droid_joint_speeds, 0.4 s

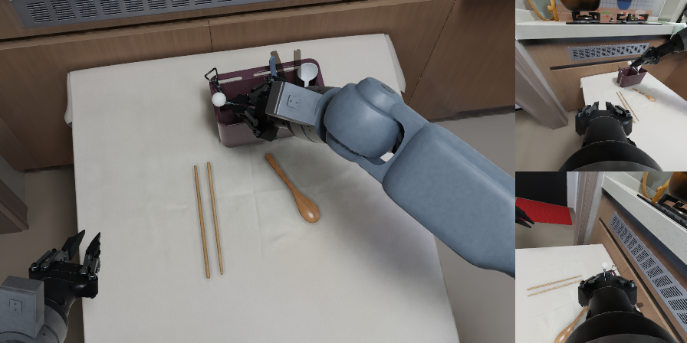R joints -31 70 -18 77 -5 -27 -28, 583 33 172, 49 51 -70, 87 -37 33, 4. L joints 21 -16 70 -111 -69 -13 -28, 399 264 175, 73 -23 -64, -30 -95 0, 22. Camera 106 60 1154, 34 -5 -94, -14 -99 0

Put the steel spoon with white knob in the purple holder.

[-0.45, 0.28, 0.55, 0.02, 0.24, 0.25, 0.65, 1.00, 0.00, 0.00, 0.00, 0.00, 0.00, 0.00, 0.00, 0.78]
